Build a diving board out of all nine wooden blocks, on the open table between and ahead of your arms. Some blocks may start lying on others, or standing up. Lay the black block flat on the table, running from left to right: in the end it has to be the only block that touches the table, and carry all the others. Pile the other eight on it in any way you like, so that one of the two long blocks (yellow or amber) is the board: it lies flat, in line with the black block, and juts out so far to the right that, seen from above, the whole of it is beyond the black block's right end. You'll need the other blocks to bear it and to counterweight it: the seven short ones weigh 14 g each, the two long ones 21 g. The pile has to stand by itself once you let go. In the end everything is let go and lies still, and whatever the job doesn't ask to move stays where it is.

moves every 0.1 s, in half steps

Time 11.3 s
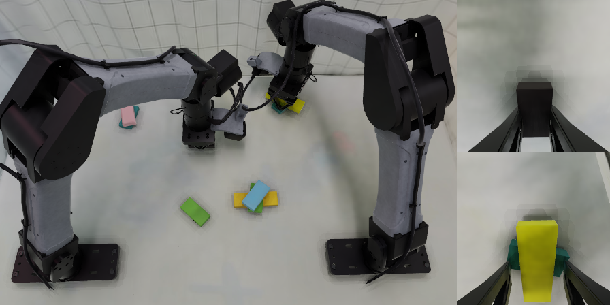C565 R541675367499600500549500587055 L489676339502600501502501400030

L498514500
L496512499
L498510502
L498508502
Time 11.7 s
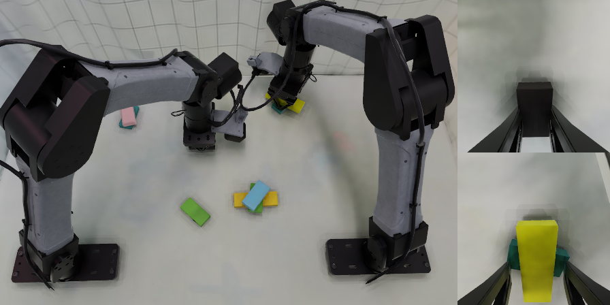C565 R541675367499600500549500587055 L489677339502600501502501400030

L498506500
L498504502
hold
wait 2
R500500500502500500460 L498502502500498502527
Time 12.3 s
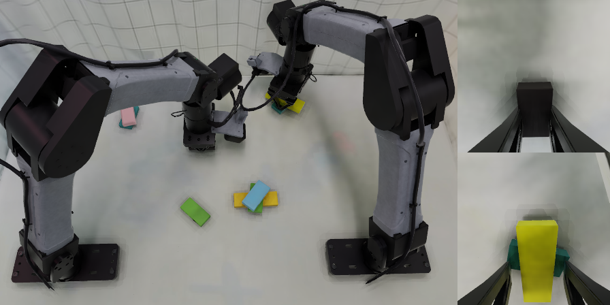C565 R541675367499600500549500587044 L489678339502600500502500400032

R500500500502500500460 L498502502500498500527
R500498500502500500466 L500500502500498500521
R500498500500500500470
R500498500500500500470
